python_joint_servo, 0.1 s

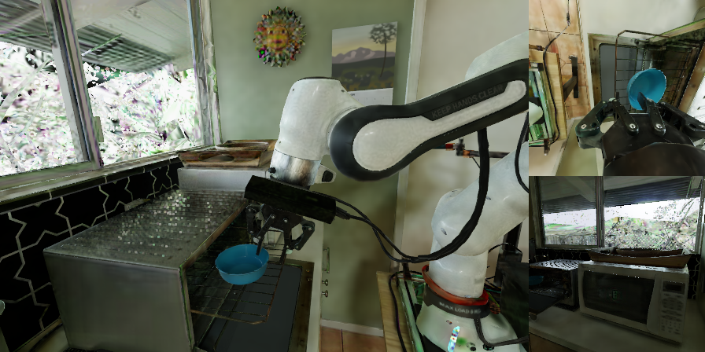R joints -19 -40 48 -141 28 126 94, 401 248 207, 26 2 -97, 96 12 26, 46. Camera 243 662 477, 36 -90 -23, -93 -36 -4
arm.servo_j([-0.340, -0.700, 0.845, -2.457, 0.493, 2.191, 1.638])
arm.gripper.move(0.046)

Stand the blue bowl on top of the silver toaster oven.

arm.servo_j([-0.351, -0.652, 0.890, -2.496, 0.514, 2.295, 1.641])
